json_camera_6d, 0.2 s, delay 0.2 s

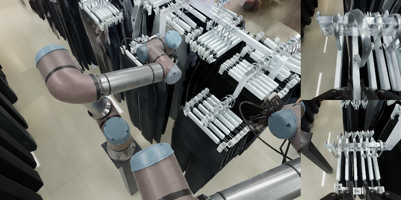R 400 84 909, -29 18 94, 78 -52 34, 21. L 9 -208 1269, -29 18 94, 79 -51 34, 13. Camera 2127, 0 -55 -84
{"right": {"position": [0.400, 0.084, 0.909], "rotation": [-0.548, -0.836, -0.015, 0.783, -0.519, 0.343], "gripper": 0.021}, "left": {"position": [0.009, -0.208, 1.269], "rotation": [-0.542, -0.840, -0.007, 0.790, -0.513, 0.336], "gripper": 0.013}}

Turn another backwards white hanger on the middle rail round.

{"right": {"position": [0.400, 0.084, 0.909], "rotation": [-0.548, -0.836, -0.015, 0.783, -0.519, 0.343], "gripper": 0.020}, "left": {"position": [0.000, -0.217, 1.276], "rotation": [-0.544, -0.839, -0.008, 0.788, -0.515, 0.337], "gripper": 0.000}}
